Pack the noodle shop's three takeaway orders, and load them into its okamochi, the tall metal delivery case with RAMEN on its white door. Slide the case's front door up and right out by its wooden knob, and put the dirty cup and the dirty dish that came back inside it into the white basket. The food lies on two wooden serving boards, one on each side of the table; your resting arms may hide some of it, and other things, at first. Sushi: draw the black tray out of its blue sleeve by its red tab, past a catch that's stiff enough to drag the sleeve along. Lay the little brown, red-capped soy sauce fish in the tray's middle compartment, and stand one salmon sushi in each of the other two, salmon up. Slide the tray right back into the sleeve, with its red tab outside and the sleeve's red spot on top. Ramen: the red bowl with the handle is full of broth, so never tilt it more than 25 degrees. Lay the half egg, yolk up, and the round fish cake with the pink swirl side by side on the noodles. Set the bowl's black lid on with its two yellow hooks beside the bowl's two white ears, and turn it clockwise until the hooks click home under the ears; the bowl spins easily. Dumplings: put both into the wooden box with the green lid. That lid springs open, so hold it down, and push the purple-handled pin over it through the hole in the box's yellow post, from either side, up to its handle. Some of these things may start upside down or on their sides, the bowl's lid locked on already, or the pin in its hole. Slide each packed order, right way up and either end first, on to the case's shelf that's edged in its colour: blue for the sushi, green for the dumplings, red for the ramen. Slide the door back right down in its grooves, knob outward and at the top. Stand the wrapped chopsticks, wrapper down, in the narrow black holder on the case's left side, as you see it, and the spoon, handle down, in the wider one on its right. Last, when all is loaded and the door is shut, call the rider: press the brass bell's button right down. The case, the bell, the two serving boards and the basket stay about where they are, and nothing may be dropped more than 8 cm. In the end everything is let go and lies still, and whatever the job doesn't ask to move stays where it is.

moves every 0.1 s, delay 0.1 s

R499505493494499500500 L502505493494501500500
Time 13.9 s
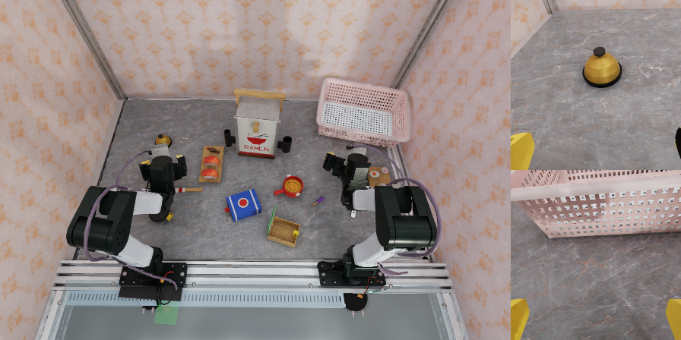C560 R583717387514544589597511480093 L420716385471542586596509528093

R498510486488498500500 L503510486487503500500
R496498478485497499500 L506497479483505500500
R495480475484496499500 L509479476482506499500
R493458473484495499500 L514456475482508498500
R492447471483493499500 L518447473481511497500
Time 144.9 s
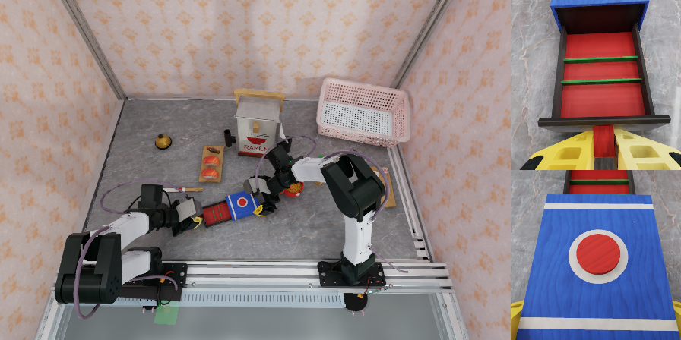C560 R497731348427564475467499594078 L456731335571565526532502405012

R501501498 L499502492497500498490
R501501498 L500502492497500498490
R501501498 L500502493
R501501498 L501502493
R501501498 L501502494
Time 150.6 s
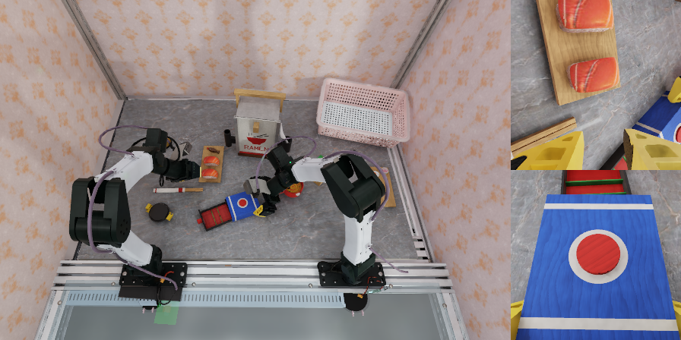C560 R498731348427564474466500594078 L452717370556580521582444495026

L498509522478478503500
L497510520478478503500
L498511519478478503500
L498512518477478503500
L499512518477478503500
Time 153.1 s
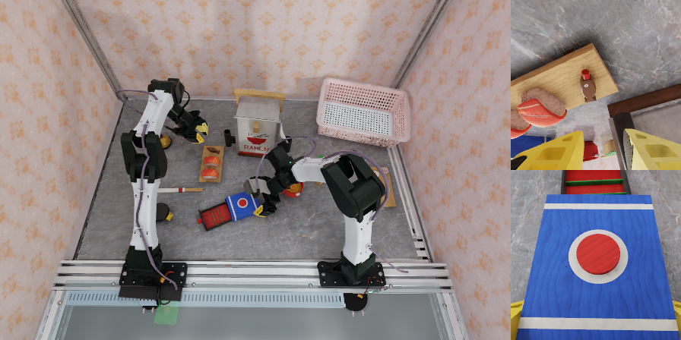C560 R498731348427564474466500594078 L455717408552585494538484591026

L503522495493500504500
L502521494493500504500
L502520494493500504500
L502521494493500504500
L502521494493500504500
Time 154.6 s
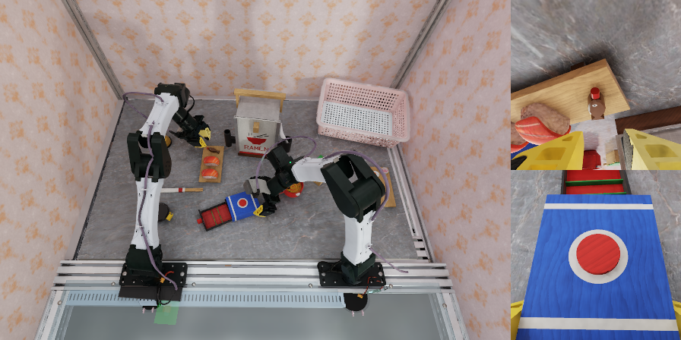C560 R498731348427564474466500594078 L456723407548587488538492592026

L508514497494499501500
L511517498495500501500
L510516498496500501500
L508512500
L507510500
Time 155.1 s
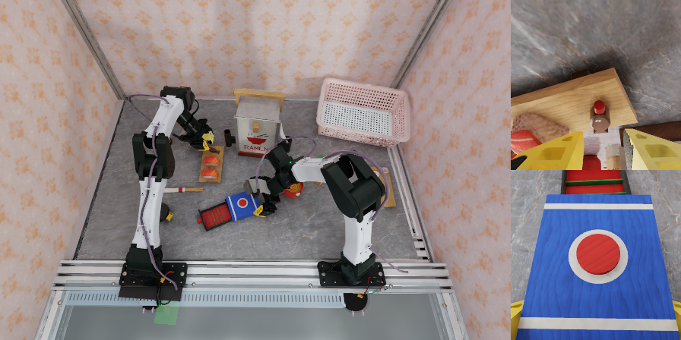C560 R498731348427564474466500594078 L459727405547587483537498593026

L506510500
L506512499499500500500
L507508501
L507504504503501499500
L505503504503501499500
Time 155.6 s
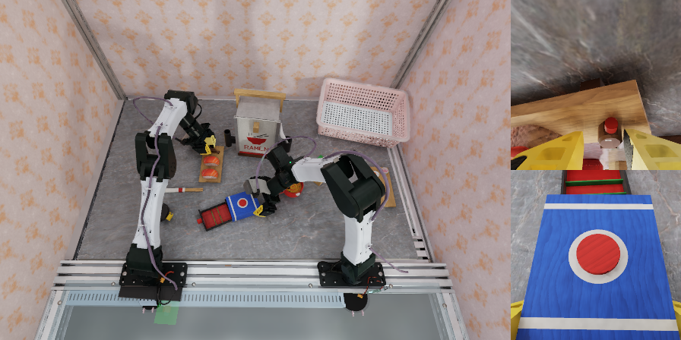C560 R498731348427564474466500594078 L460732403546586479537503593026

L504499506504501499500
L504499506504501499500
L504499506504501499500
L504499506504501499500
L504499506504501499500
L504499506504501499500
L504499506504501499500
L503499505503501499500
L503499503
L501499502
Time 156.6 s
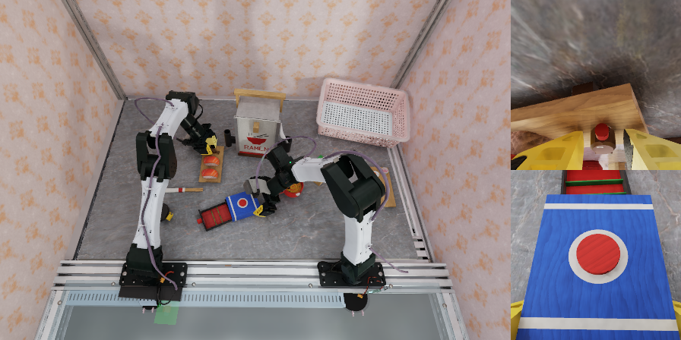C560 R498731348427564474466500594078 L461732404547586481538500593026

hold
hold
L499499500500500500495
L499499500500500500495
L499499500500500500492
L499499499500500500492
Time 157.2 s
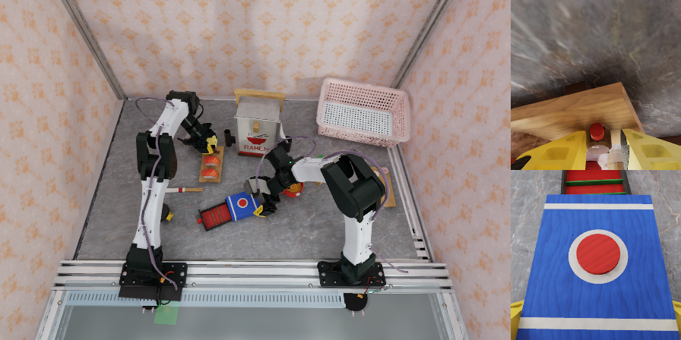C560 R498731348427564474466500594078 L461732404547586482538499593020

L499499499499500500492
L499499498499500500492
L499499498499500500493
L499499498499500500494
L499499498499500500495
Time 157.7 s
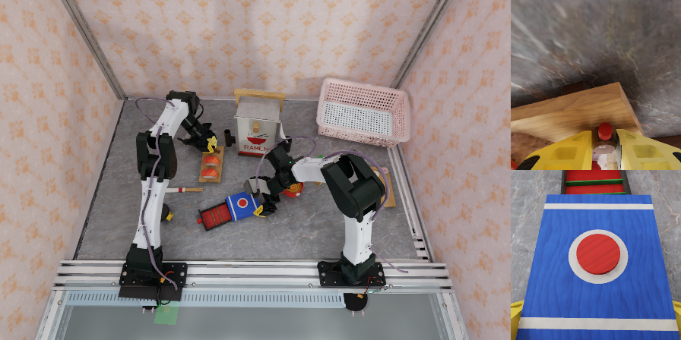C560 R498731348427564474466500594078 L461732405547586482538499593015

L499499499499500500506
L498494500501500499500
L497489502504499499500
L496479503507500498500
L496469504510500498500
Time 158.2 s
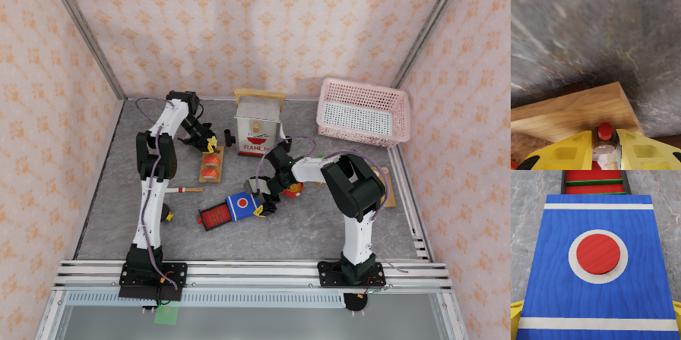C560 R498731348427564474466500594078 L461732404547586482538498592015

L499464493511506499500
L503463480511512501500
L503470479509512502500
L503476475508513504500
L504480471507514504500
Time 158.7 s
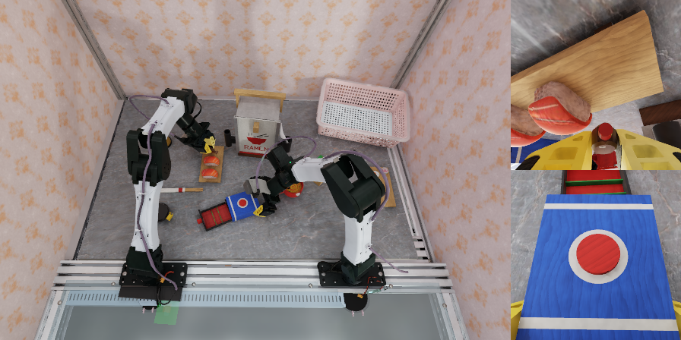C560 R498731348427564474466500594078 L462721397545588485547491588015

L503481464505515505500
L503478463507516505500
L503476463508516505500
L503478465508515505500
L503483465508516505500
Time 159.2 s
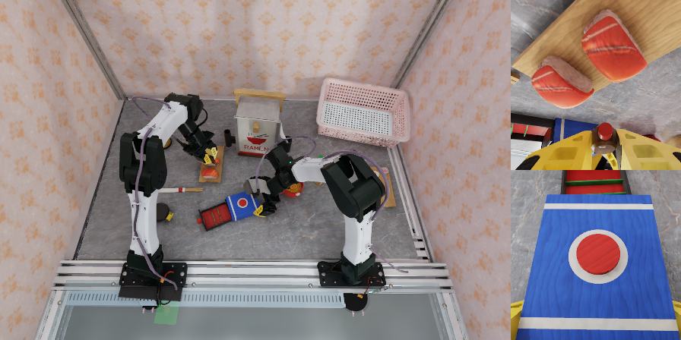C560 R498731348427564474466500594078 L464715380537591479564492576015

L503489463508517505500
L502494468507515505500
L503498468507515505500
L503502468508515505500
L502504468507514505500
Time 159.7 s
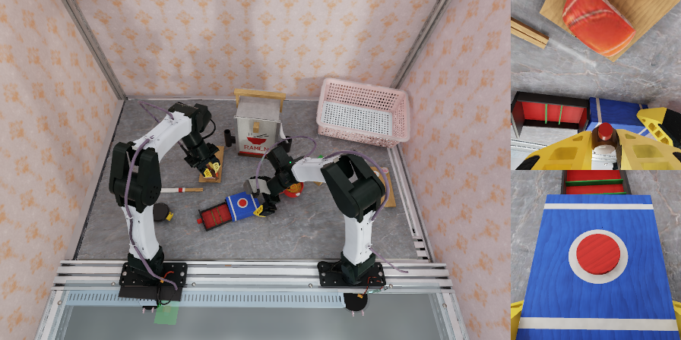C560 R498731348427564474466500594078 L466714364527593476579493561015

L503505468507514504500
L504506469508514504500
L504507467508514504500
L504508470507513504500
L503508478507511503500
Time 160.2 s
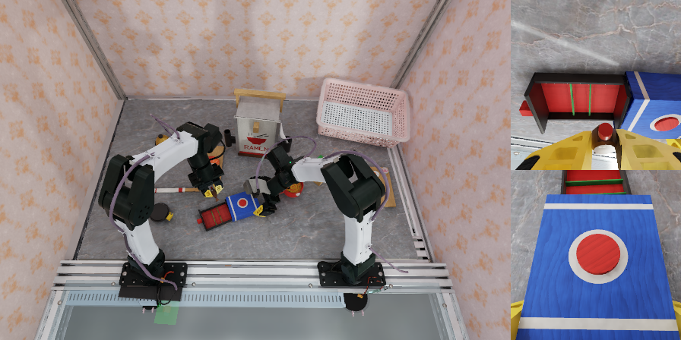C560 R498731348427564474466500594078 L469717347518595475589495544015

L502508484506508502500
L501508488505506502500
L501505491505505501500
L500502497505503501500
L499503499504502500500
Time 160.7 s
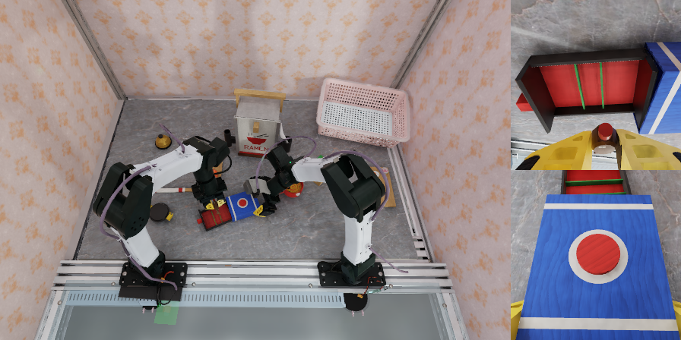C560 R498731348427564474466500594078 L470720339514596475593496536015

L498504500503501501500
L497506498
L497507498
L497507497501501501500
L498506498
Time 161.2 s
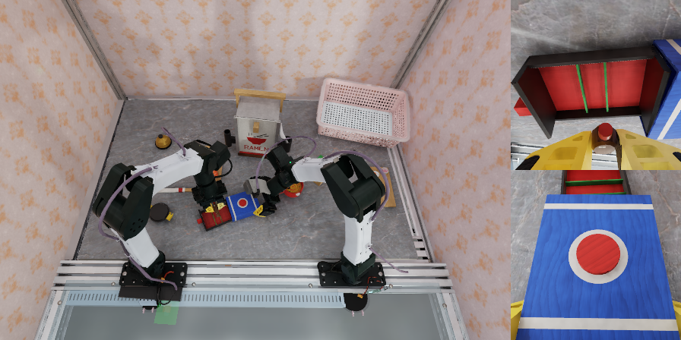C560 R498731348427564474466500594078 L469723338513596475594497535015

L499504500
L499503500
L499502501
hold
L498501500
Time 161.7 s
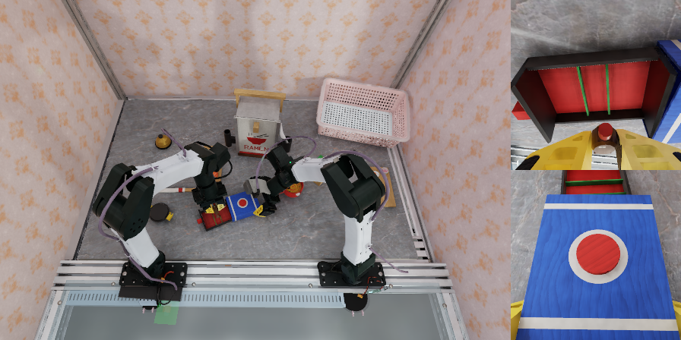C560 R498731348427564474466500594078 L469723338513596476594496535015

hold
hold
hold
hold
hold
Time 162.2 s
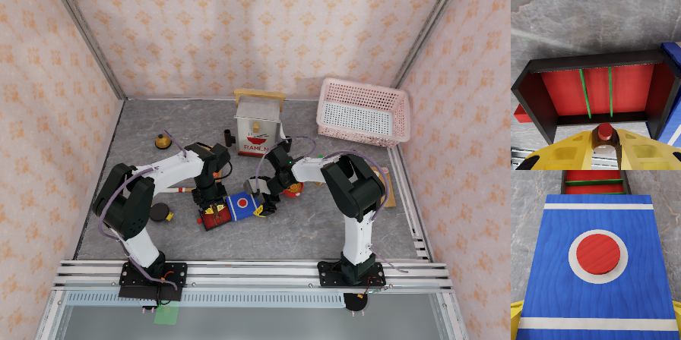C560 R498731348427564474466500594078 L469724338512596476594497535015

hold
hold
hold
hold
L501507503503496501500
L502513506507493501500
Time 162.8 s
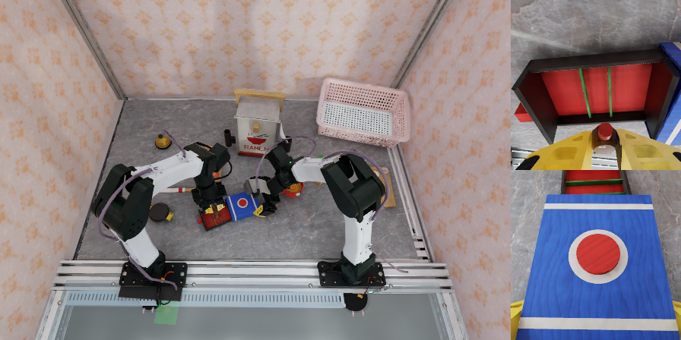C560 R498731348427564474466500594078 L469724338512597477594496534015

L502517505507492501500
L502516506506493501500
L502513506504494500500
L502511506503495500500
L501510503502496501500
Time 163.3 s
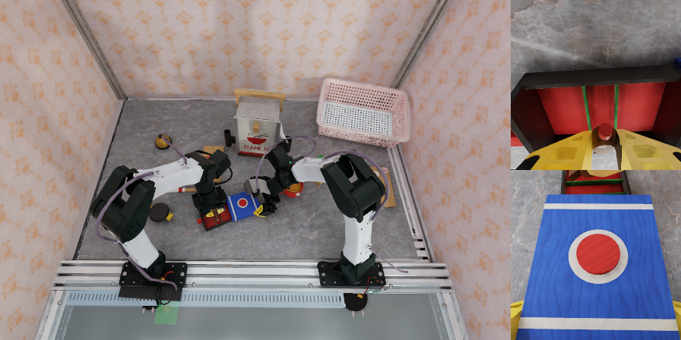C560 R498731348427564474466500594078 L468730338512598482592496538015

L500510502500496501500
L499510500499497501500
L499511499498497502500
L499510499498497502500
L499509500498497502500
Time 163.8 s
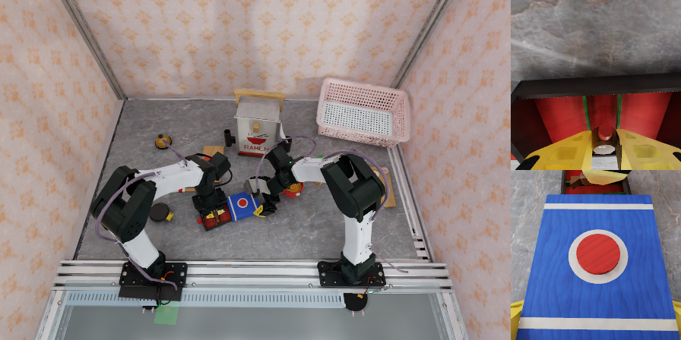C560 R498731348427564474466500594078 L468731338512598484592495538015

L499509500498497502500
L499508499498497502500
L498508499498497502500
L498508499498497502500
L499507499498498502500
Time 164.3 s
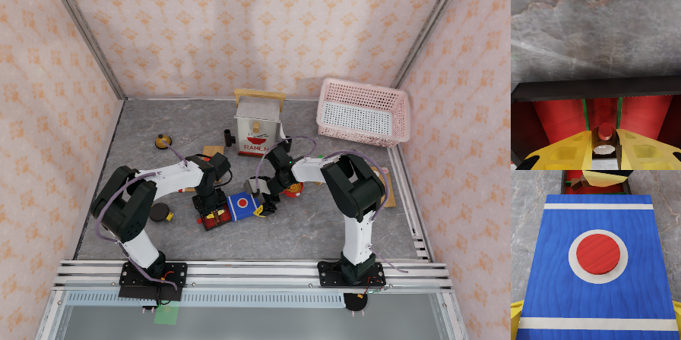C560 R498731348427564474466500594078 L468732338512598484592496540015

L499505500
L499502500
hold
hold
L500501500499500500514
L500501500499500500513
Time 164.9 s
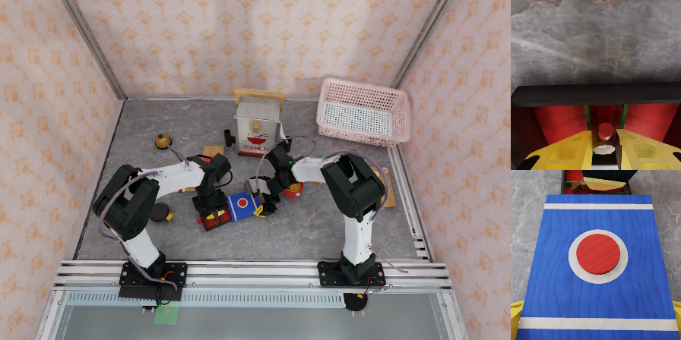C560 R498731348427564474466500594078 L468733337511598483591497540019

L500501500500500500508
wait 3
L497493499499500501500
L494487496497500502500
L493475496497500502500
L492464496497500502500
L493454501499503501500
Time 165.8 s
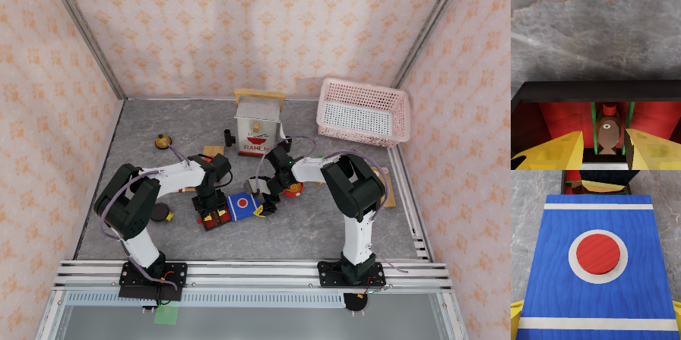C560 R498731348427564474466500594078 L468732337509598480591500540027

L492448505501505500500
L489456517504511501500
L485467527505516502500
L484478528505518503500
L483485531504520504500
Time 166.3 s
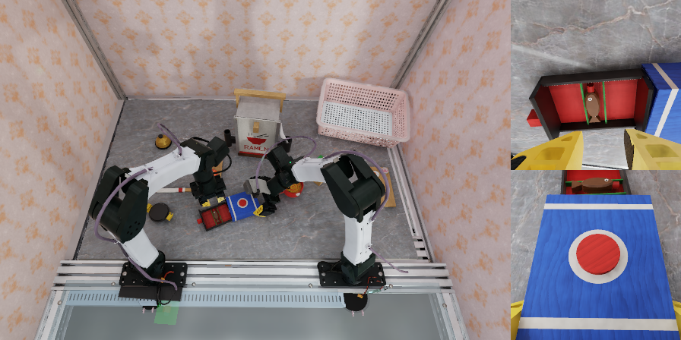C560 R498731348427564474466500594078 L467718347510599488595495532027

L484489533503521505500
L485489532503520505500
L486488535504519504500
L485487535505519504500
L486487536505519504500
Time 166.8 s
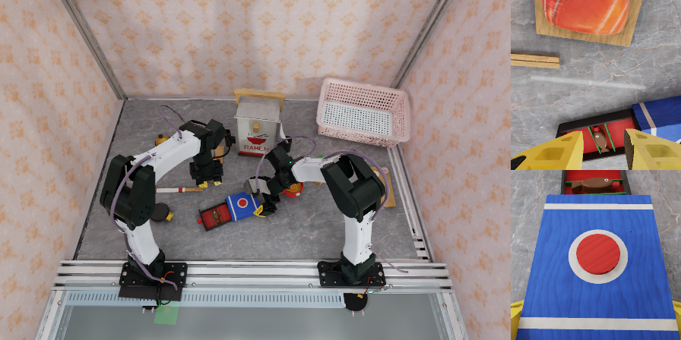C560 R498731348427564474466500594078 L464717362505600494599496512027

L487491534505517504500
L489495528504514503500
L490497522502511503500
L492497519502509502500
L494495518503508502500
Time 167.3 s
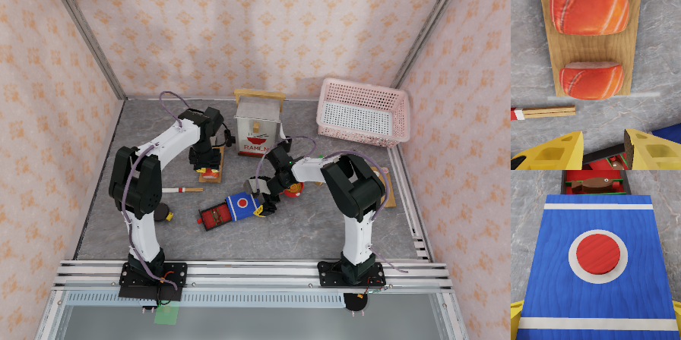C560 R498731348427564474466500594078 L462717374502600499600498499027

L495495513503506501500
L495497509502504501540
L496500507501503501540
L496503507501502501534
L496505506501501500515
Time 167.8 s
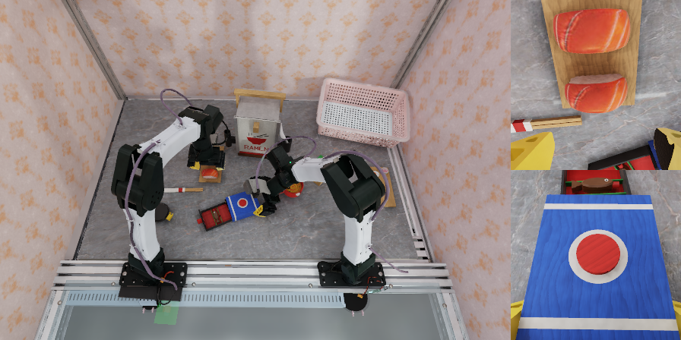C560 R498731348427564474466500594078 L461718375500600499600500495073

L496506506501501500507
L496505505
L496505503
L496504502
L496503502
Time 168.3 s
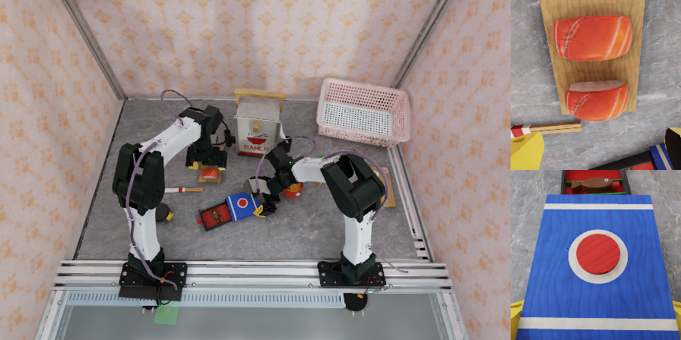C560 R498731348427564474466500594078 L461719376501600500600499496080

L496502502
L496502502
L497502501
L498501501
hold
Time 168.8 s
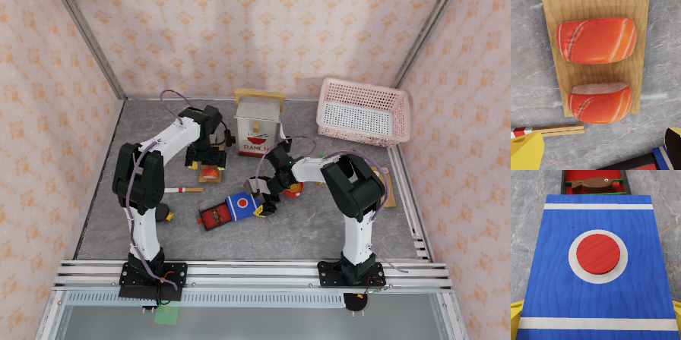C560 R498731348427564474466500594078 L460719376501600500600499495080

hold
hold
L501506503502498500500
L502513506503496499500
L501518505502496499500
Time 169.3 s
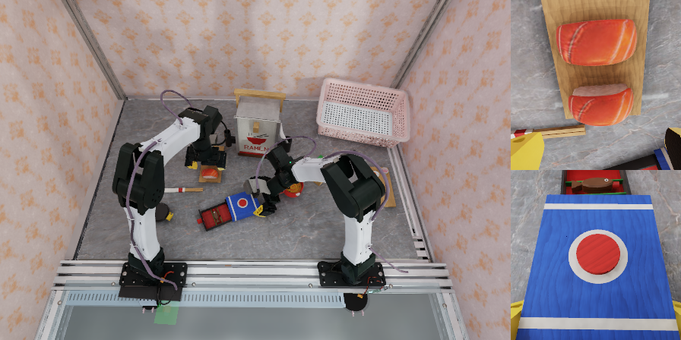C560 R498731348427564474466500594078 L460721377500600501600500494080

L502518505502496499500
L502515504502496499500
L502511504502496499500
L501508503501497499500
L501508502500497500500
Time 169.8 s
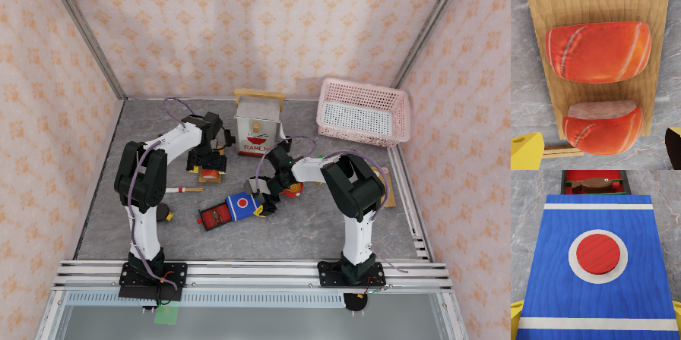C560 R498731348427564474466500594078 L460727377501600501600499495080

L500508499
L500509498
L500509497
L500505499
L501503500
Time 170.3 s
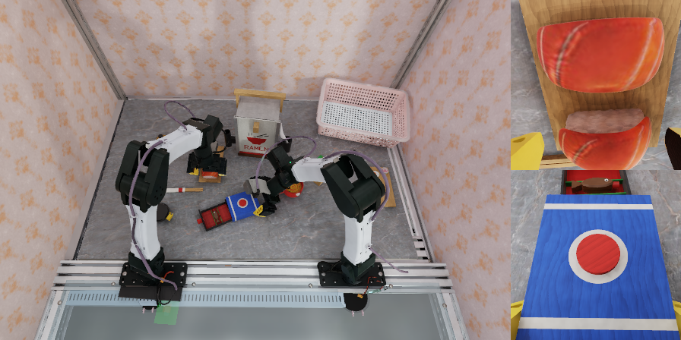C560 R498731348427564474466500594078 L460730376500600500600500495080

hold
hold
hold
hold
hold
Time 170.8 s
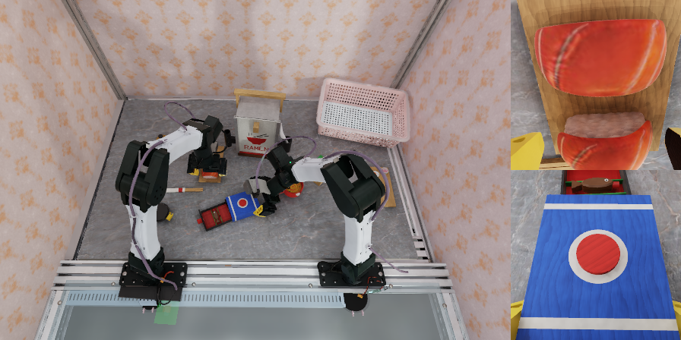C560 R498731348427564474466500594078 L460730377501600501600499497080

hold
L501499500499499500495
L501499500499500500495
L501499500499500500492
L501498500499500500492
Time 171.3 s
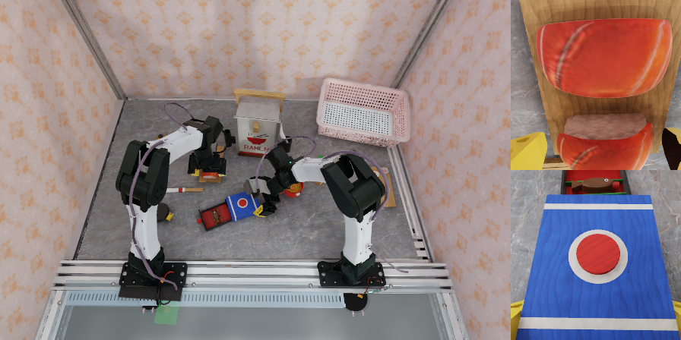C560 R498731348427564474466500594078 L460731376500600500600500498073

L501497500500500500492
L501497500500501500492
L501497500500501500492
L500497501500501500492
L500497500500501500492
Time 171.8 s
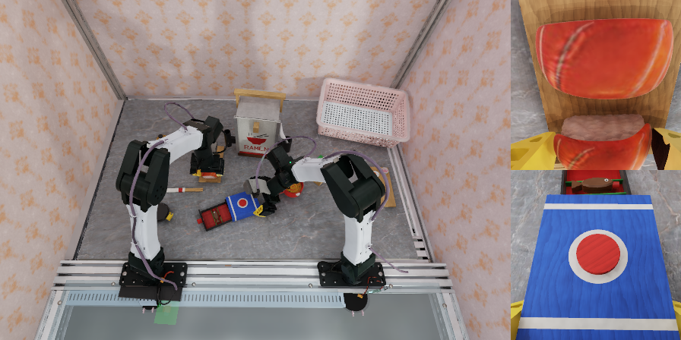C560 R498731348427564474466500594078 L460731377500600500600500499060

L500498500500501500492
L500499499499500500495
L500499499499500500495
L499493497498500501506
L498487494497501501500
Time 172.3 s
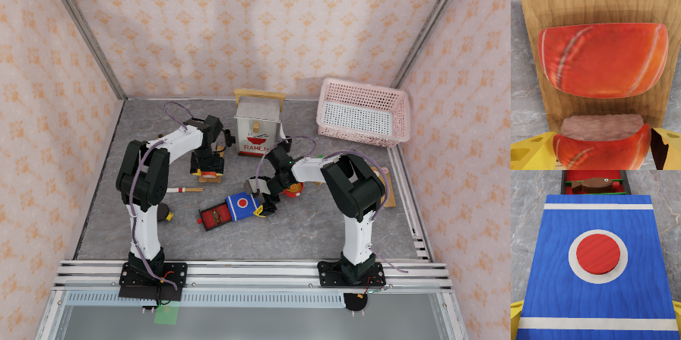C560 R498731348427564474466500594078 L460730377500600500600500499060

L500478493498504501500
L502471494500507500500
L503474488502515499500
L504477482504521498500
L505480473504526498500
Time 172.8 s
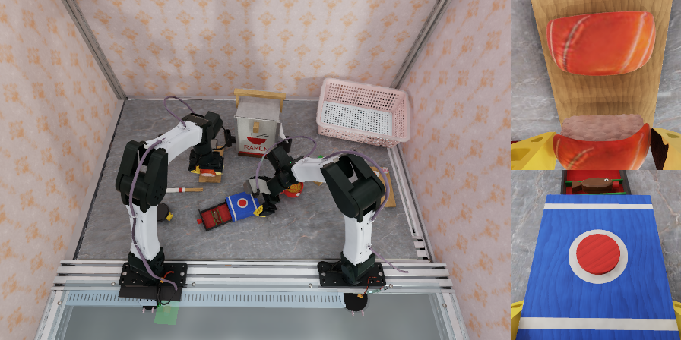C560 R498731348427564474466500594078 L460724375500600499599500490060

L504486465503529498500
L503491465502529498500
L503493467503530498500
L504493470504530497500
L506493470504530497500
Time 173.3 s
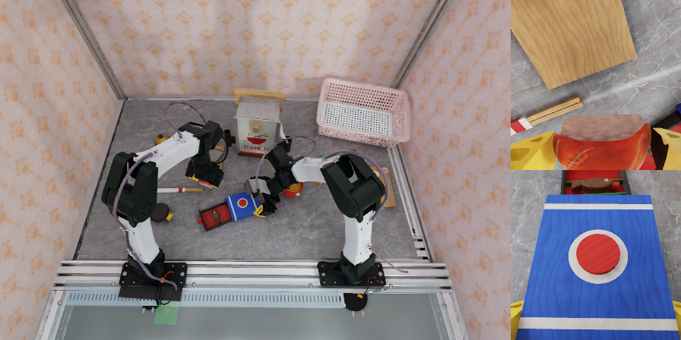C560 R498731348427564474466500594078 L460722360499600496590500457060

L506493472505529496500
L507494472505529496500
L506495472505529496500
L506495472504529495500
L506495473504529495500
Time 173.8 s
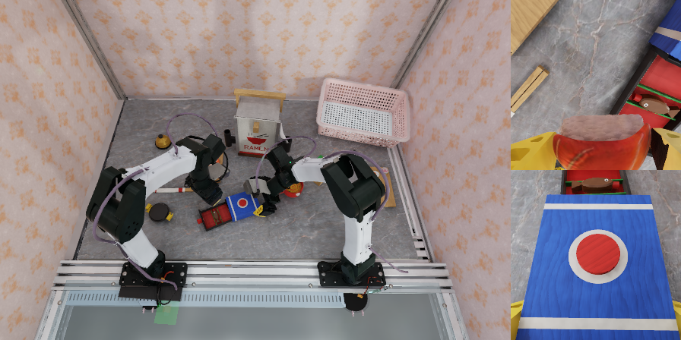C560 R498731348427564474466500594078 L460720347498600497571499429060

L506496473504528495500
L505497481504521496500
L506499482504519496500
L506501484504518496500
L506502482504518495500
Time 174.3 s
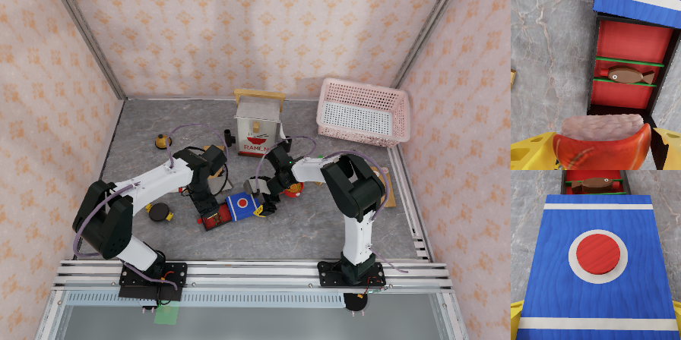C560 R498731348427564474466500594078 L461719338499600498549499413060

L506501489505513495500
L505504495505509495500
L505507498504505496500
L504509498503504496500
L504509498503503496500
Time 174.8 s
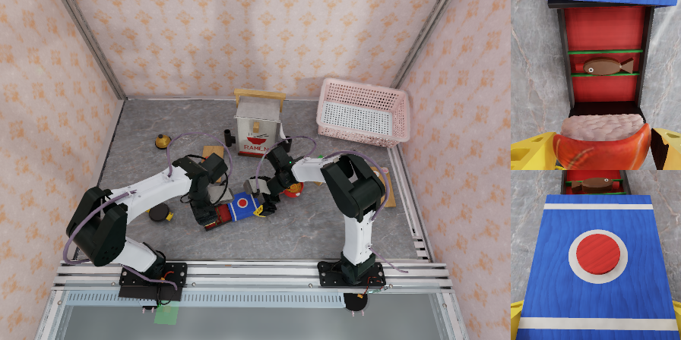C560 R498731348427564474466500594078 L461720335499600499541499409060

L504510498503503496500
L504509498503502496500
L505506499503502496500
L505504500503502496500
L505503501503502496500
